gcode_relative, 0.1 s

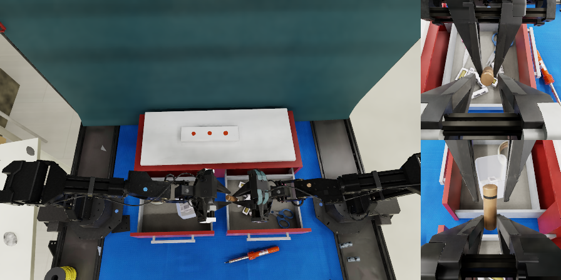R -2 -48 209, 1 82 -57, 100 0 1, 12. L -2 -25 231, 1 -85 -52, -100 -1 -1, 25. Camera -158 30 1012, 41 0 -91, -2 -100 0

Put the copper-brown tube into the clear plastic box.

T1 G91 G1 X0.0 Y0.0 Z0.0 A0.0 B0.0 C0.0 S6.9
T2 G91 G1 X-0.1 Y0.2 Z-0.3 A0.0 B0.0 C0.0 S22.1
